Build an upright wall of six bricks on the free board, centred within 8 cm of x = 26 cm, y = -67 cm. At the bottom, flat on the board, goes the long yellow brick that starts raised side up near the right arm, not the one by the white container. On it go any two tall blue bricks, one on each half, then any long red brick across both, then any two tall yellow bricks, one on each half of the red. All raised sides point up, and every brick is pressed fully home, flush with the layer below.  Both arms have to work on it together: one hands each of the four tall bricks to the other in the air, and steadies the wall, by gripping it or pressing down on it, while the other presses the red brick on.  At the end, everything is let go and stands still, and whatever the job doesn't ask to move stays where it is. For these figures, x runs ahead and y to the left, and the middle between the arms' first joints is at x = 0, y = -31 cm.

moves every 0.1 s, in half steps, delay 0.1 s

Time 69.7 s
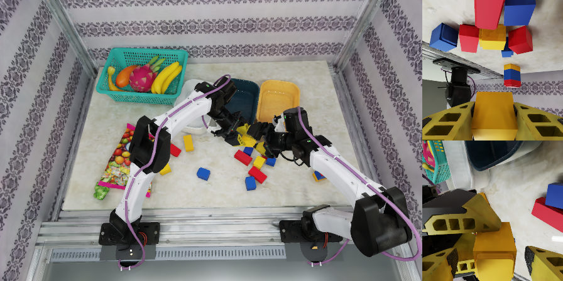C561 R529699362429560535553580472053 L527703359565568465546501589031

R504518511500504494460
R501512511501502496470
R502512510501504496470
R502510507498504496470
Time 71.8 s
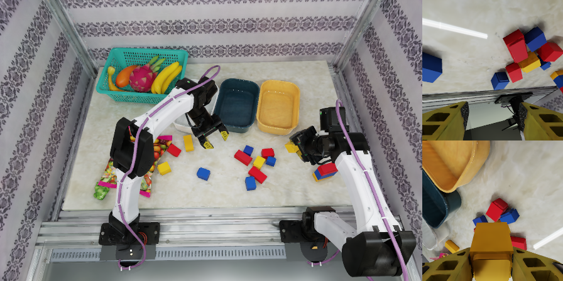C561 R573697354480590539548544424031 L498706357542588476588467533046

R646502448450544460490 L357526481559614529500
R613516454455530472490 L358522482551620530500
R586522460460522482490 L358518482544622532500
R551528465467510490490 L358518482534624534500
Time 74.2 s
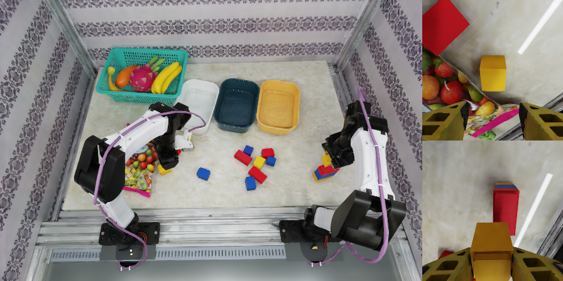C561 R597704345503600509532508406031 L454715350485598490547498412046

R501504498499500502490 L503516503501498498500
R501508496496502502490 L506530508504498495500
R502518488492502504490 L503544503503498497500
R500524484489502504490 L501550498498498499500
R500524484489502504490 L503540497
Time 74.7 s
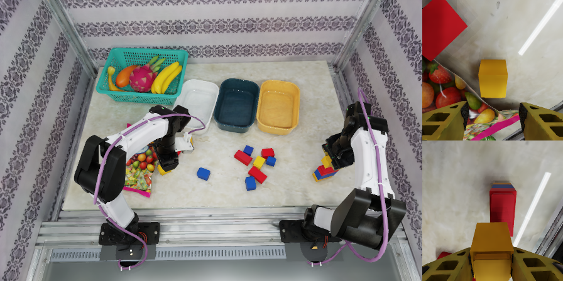C561 R597707344502600506531505405031 L454720349485598490547498412046

R501516490492502504490 L504530498
R501508496 L504522501
R501504498 L504516501
L506514500
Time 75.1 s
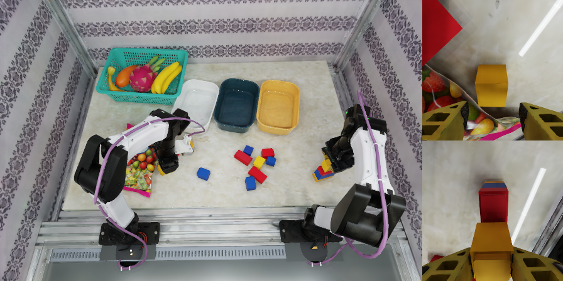C561 R598708343501600503530502405031 L454722349486599491547499412046

L504514498
L504512498
L503512497
L503510497
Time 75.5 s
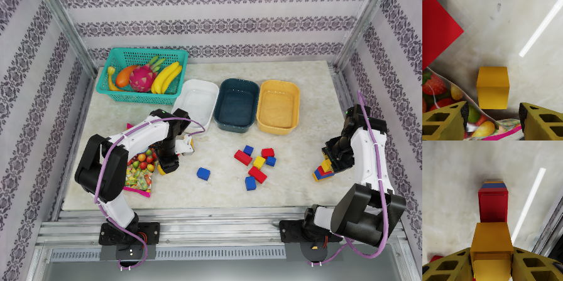C561 R598709343501600502530502405031 L454723349486598490547498412046

L503504497
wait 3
R498504499 L503506500
R498508499496500502490 L506510502501498498500
R498512499493500502490 L506518502
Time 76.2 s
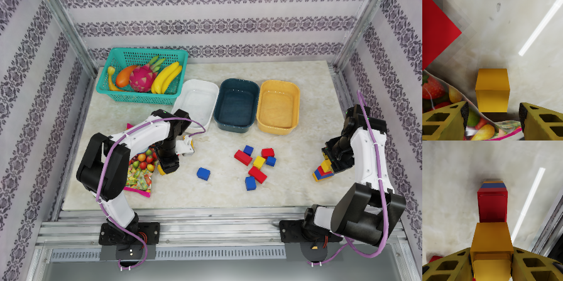C561 R598709342501600502530501405031 L454723349485598490547498412046

R499512502493500502490 L506524500
R499512502493500502490 L508526496
R499510502493500502490 L510526495
R498514496492500504490 L511524493
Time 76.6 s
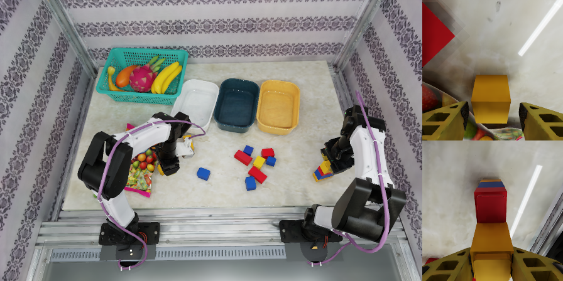C561 R597711342499600497530498405031 L453727348485598489548498412046

R496514492493500502490 L513524490
R495518488490500502490 L512520492501500498500
R493524484489500504490 L511514493
R494526482487500502490 L510508498
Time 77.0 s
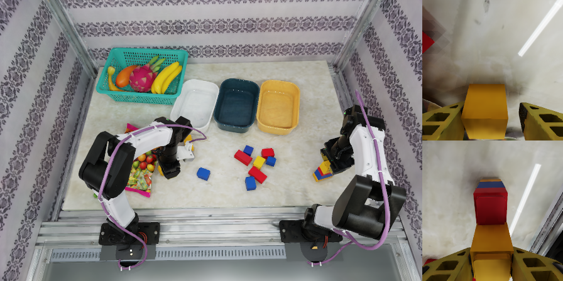C561 R597711342499600497530497405031 L454730347485598490547498412046

R493526481486500504490 L507506498
R493526481486500504490 L507504498
R493526481486500504490 L507502498
R495518488490500502490 L507502498
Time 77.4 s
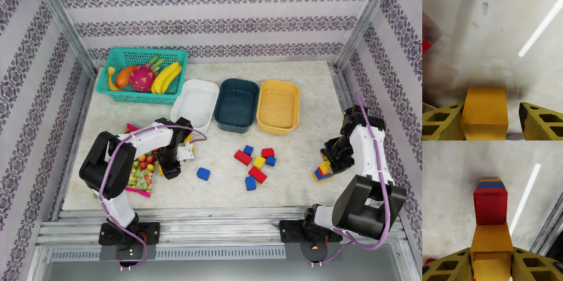C561 R597712342499600497530497405031 L454731347485598490548499412046

R498510493496500502490 L507502498
R500504497497500500490 L507502498
R499498502501500498490 L504500498
hold
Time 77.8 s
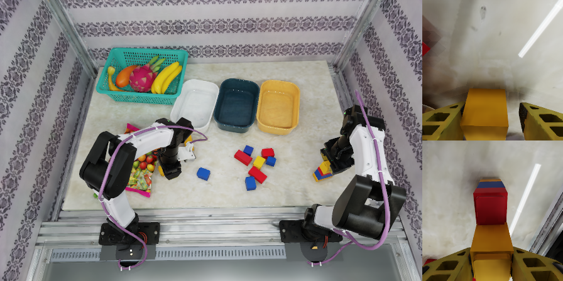C561 R597712342499600497530497405031 L455731347485598490548499412046

hold
hold
hold
R500498500501500498521 L500500500499500502460
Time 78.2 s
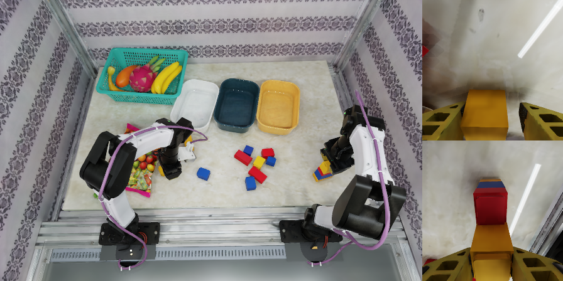C561 R597712342499600497530497405031 L455731347486598490548498412046

R500498500501500498520 L500500500499500502460
R500498500501500498518 L500500500499500502470
L498500499499500502470
L500500500499500502470
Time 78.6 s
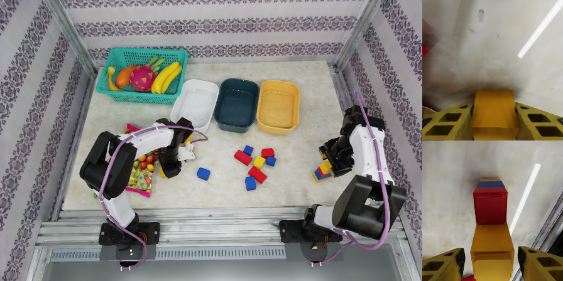C561 R597712342499600497530497405049 L455731347485598490548498412031

hold
R500492497500500500500 L495490493496500502490
R498484493497500500500 L492480488493500505490
R494470495497500503500 L496458486493494502490
R488454498502498504500 L502436486493488502490
R477438512512494508500 L527422496498466493490
R462432520521490512500 L547416503502448486490
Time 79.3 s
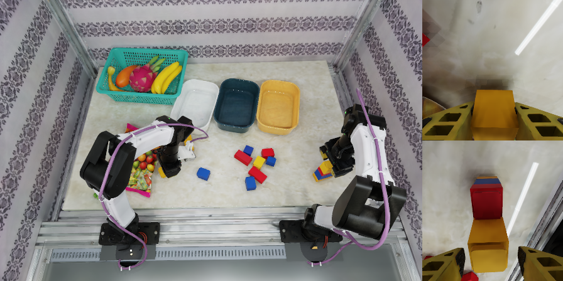C561 R597709341499600496530496405049 L455728346485598487551496414031

R433432530533482520500 L573424507501422477490
R412434538542476528500 L592436510498404472490
R391442542550468534513 L606446508489392470490
R382446547555462537513 L613456509481386470490
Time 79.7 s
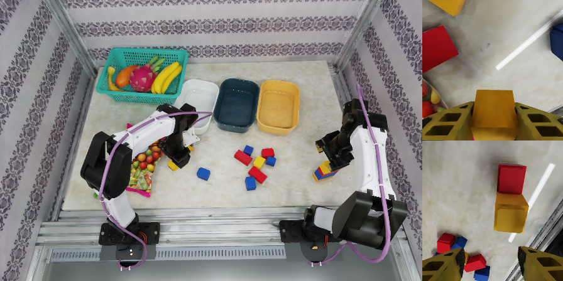C561 R587700345491599511540513409055 L468717350504599488581490442031

R374452550560458540507 L617458510469384471490
R369458552559454542500 L620456513464384472490
R370458555558452546500 L622452514457384474490
R370452557559450548500 L623450515450386473490
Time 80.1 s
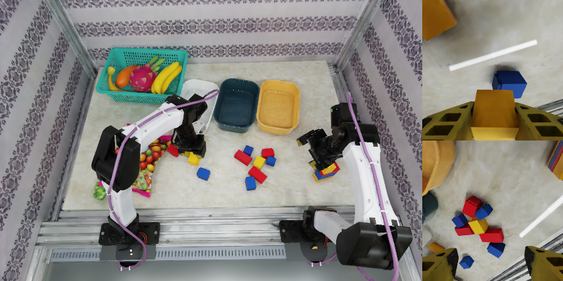C561 R569696348471591528553540426061 L485714352524595482597474495031

R373448557558450546500 L625448517443390475490
R374444556559448545500 L627448521436394477490
R384450553553454540500 L631446525432400479490
R392458550547458537500 L634444527426404479490
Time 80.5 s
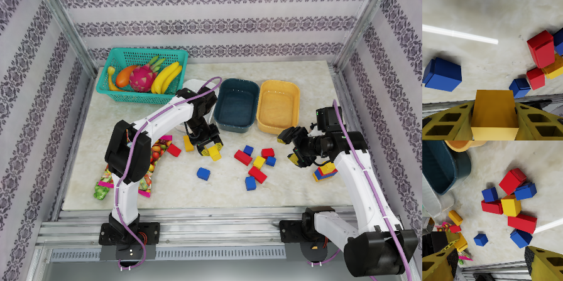C561 R554694352451580535558560445061 L500711353541588475585473545031

R408466543537468531500 L626446528429418482490
R422476539529474527500 L616448530433428483490
R440482533520482520500 L593454526448448484490
R453486528515488516500 L574460524462462486490
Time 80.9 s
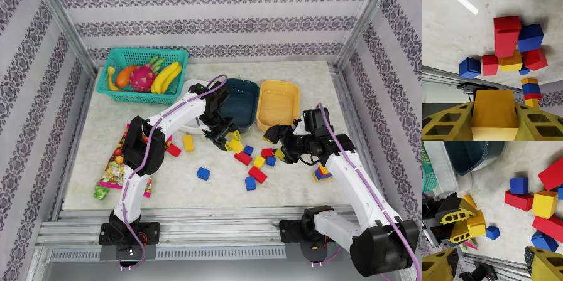C561 R542695355438570535559571461061 L519707357558575467555495583031

R463480521514490514500 L551466517476478488490
R472480518512492513500 L535470511489486488490
R477478517511494512500 L523474509496494489490
R477478515511494512500 L518476507499496489490
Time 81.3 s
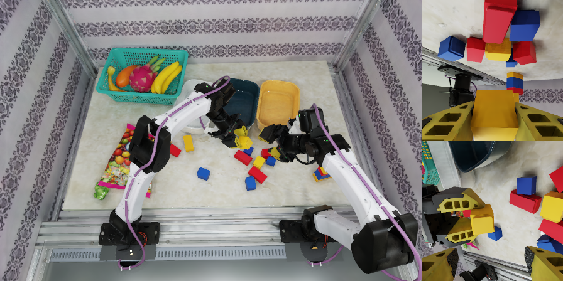C561 R540695356437569535559572463061 L524706358561571465547503588031

R477480515511494512500 L515476507502498488490
R478480513509492511500 L515476507503500490490
R482480511509494511500 L513478509505500488490
R487484510506496508500 L512478508503502490490
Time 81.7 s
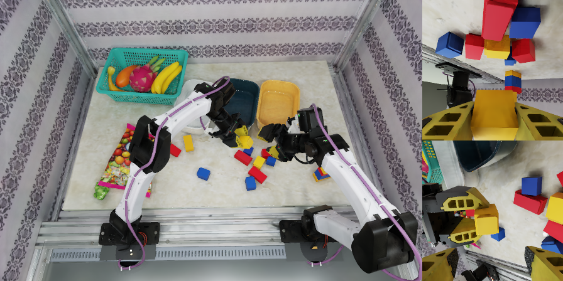C561 R538694357435567535557574465061 L525705359562570465545504589031

R492484506506496505500 L509484505504502493490
R496490505 L505488504504500495490
R499494502
R500496503
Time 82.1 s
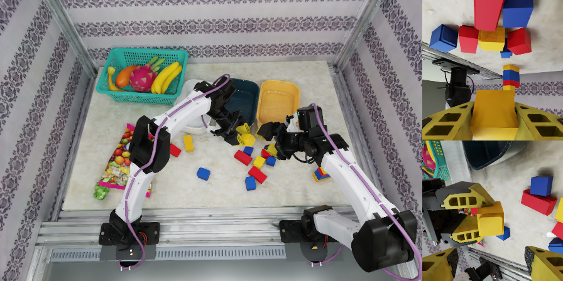C561 R537693357432564535556577468061 L526703360565568466546501589031

R502496501
R503496503 L497502497
R500496503 L497502497
R500496503 L497502497
R502496501 L497502497
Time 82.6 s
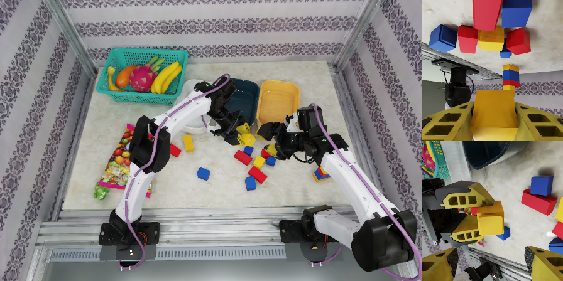C561 R537693357432564535556576467061 L526703360565568466546501589031

R502496501
R502496501 L498496499
L498496499
L498496499
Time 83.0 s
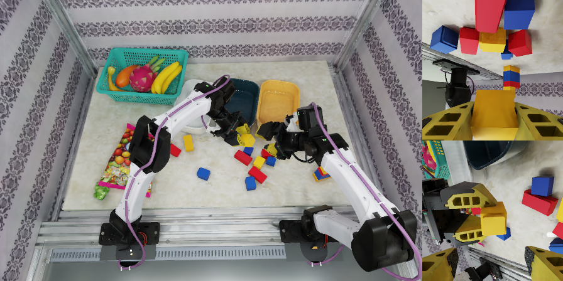C561 R537692358432564535556577468061 L526703359565568465546502589031

L500496500
L500492500
L499492502
L499492502
R497502510504502501500 L500492503
R490502521510502503500 L502492501
R484516531512502505500 L500492503
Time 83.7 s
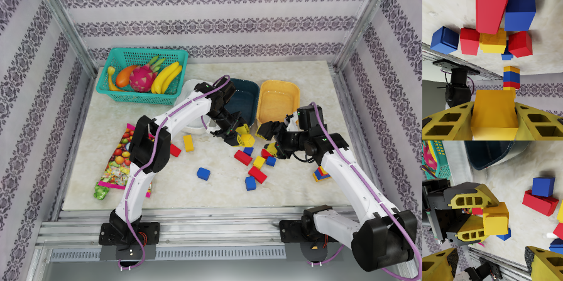C561 R536691358432563536555578470061 L526704359565568465546502589031

R477536536509502505500 L500492503
R470556532 L502494501
R468562528496504502500 L502494501
R469550524 L500494503
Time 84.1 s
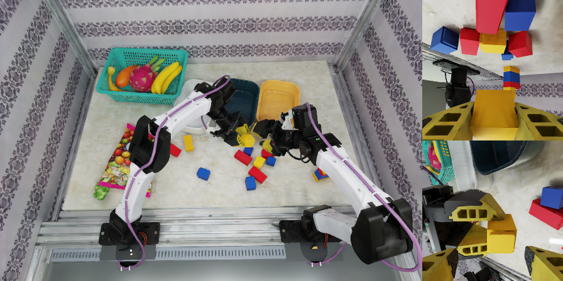C561 R533695362430561537555579473061 L526704359565568465546502589031

R475542521497504500500 L500494503
R484534513 L502494501
R492530509 L500494503
R499524504497506497500 L500496503
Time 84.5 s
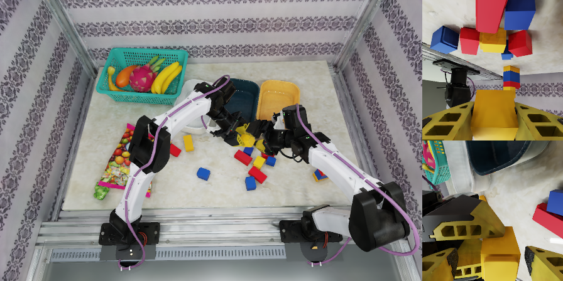C561 R528699365429561536555579473061 L526703359565568466546502589031

R500524500497506497500
R501524498494504498460
R503524497496504499460
R503522497496504499460
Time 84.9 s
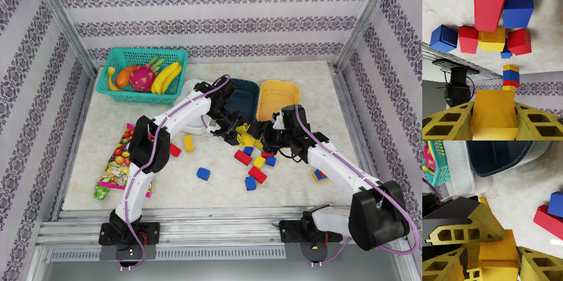C561 R529701365431562537555578472031 L526703360565568467545500589031

R498514496497502500470 L503502497
R498512496497502500470 L503502497
R501510496496502499470 L504500495
R501510496 L504500495497502497522
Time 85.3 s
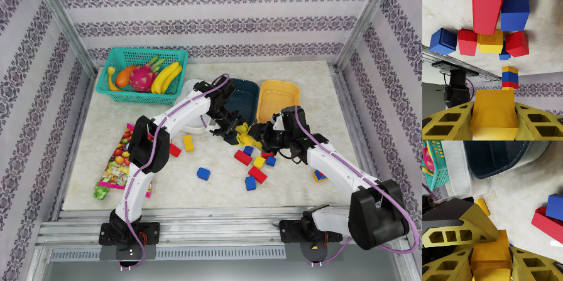C561 R528701366430561538555579473031 L526703360564569467545500589031

R501510496 L504498495497502497522
R501510496 L504498495497502497520
R504504498 L501504496
R504498501 L496508499
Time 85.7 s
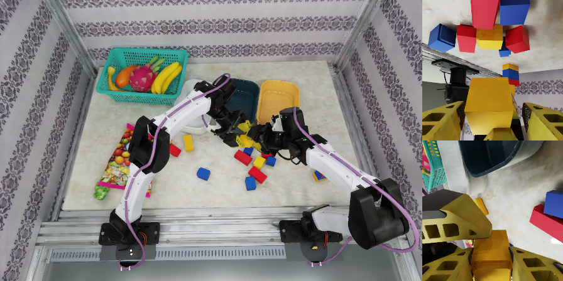C561 R528703365431562537554578470031 L527702359565568467546499589052

R503498500 L494510500
L494510500
R516498487495500496490 L486508498
R528498474491502492490 L474504496497502503500
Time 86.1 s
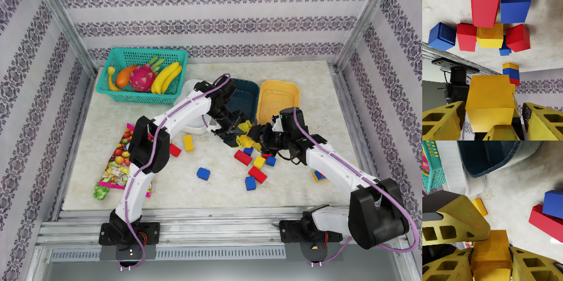C561 R528703364431563536555578469031 L527702359566568466546499589052

R561490460487510484490 L454498492
R590476453490518478490 L431492489497504503500
R624464456492532469490 L411482493
R641460457490540463490 L406468496
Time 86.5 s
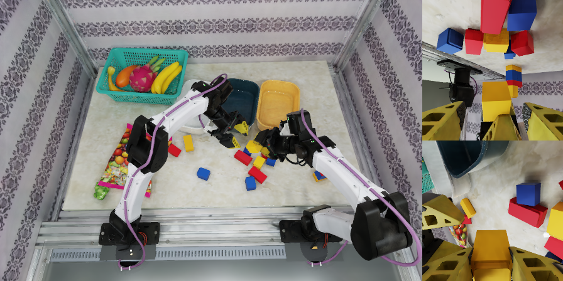C561 R538703359438570536557571460031 L522702359565568465547501588052

R653462459487544457490 L420466495500502500500
R658470456482544453490 L435474490499502502500
R662478451474544454490 L456488484
R662482448469542453490 L470496483
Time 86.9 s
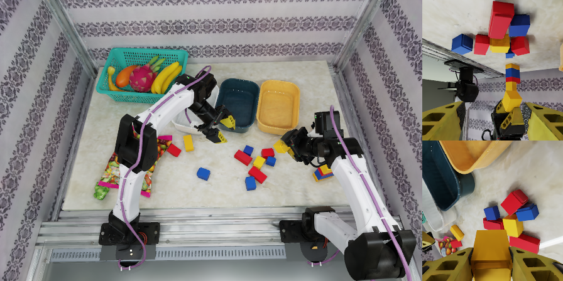C561 R565697356467583545556556438031 L511697361566568467546499589052

R662480448465540455490 L479498485
R659482449460538458490 L482498487
R655484450457538464490 L483498489
R651484452456538468490 L483496489
